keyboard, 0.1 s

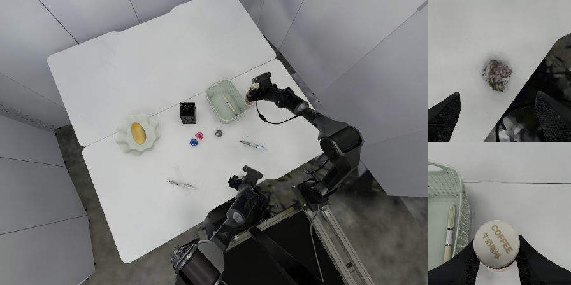R 211 797 461, -32 75 57, 87 0 49, 35. L 152 838 19, 13 97 22, 89 -2 -45, 76. Camera 924, 2 97 24, 100 -2 0

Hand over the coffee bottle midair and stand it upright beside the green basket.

R> f1 x35 L> x1
